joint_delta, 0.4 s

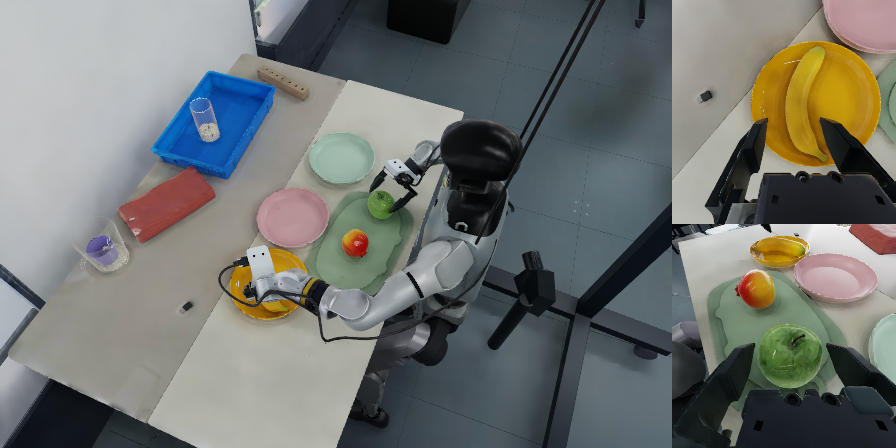R joints 16 -49 -5 -33 23 27 48, 210 -123 62, 43 71 -56, 85 -53 -3, 80. L joints -60 60 -52 33 -33 35 -49, 384 229 76, 43 -30 -85, -72 -69 -12, 58. Camera 11 642 1147, 22 -50 -84, -92 -40 0

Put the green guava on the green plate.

R479528560550457460486497 L494589518411468546469501
